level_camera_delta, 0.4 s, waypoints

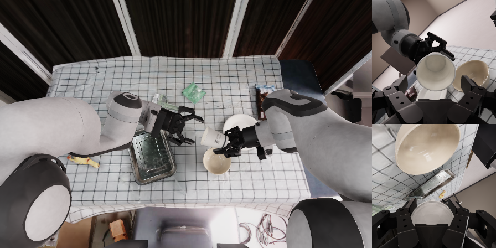R 116 745 230, -86 51 -9, -18 -45 -88, 52. L 36 700 270, 93 25 -27, -37 64 -67, 85. Camera 885, -1 92 40, 100 1 0

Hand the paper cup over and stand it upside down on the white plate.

R541493525482499446501 L487491495500504501501
